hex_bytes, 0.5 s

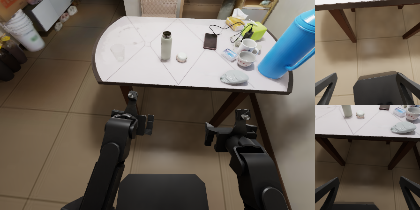R 215 444 180, 0 58 82, 100 0 1, 99. L -85 496 227, 9 83 55, 99 0 -16, 99. Base. Camera 633, 0 86 51, 100 1 0

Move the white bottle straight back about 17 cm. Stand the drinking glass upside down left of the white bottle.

80080080080080080003280080080080080080002D93C7F082B
